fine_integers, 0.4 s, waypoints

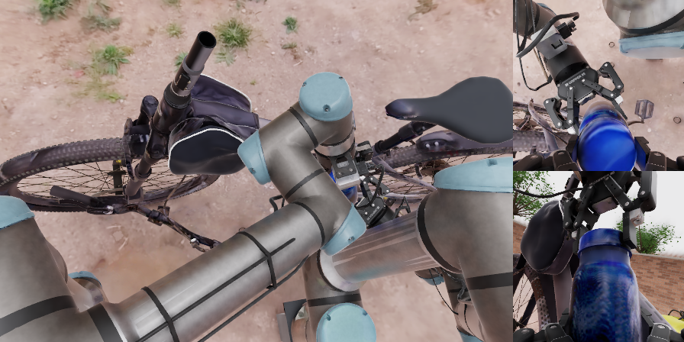R 324 -315 611, 76 63 14, 59 -77 25, 70. L 323 -289 689, -9 -33 -94, -6 94 -33, 63. Camera 77 -2 1422, 35 -13 -93, -16 -98 8
32379,-31455,61088,-16603,-8552,-21017,6981,32292,-28857,68925,643,-29998,5116,6255

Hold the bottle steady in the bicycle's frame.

32374,-31463,61094,-16606,-8566,-21011,2981,32234,-29120,68292,643,-29998,5120,2252
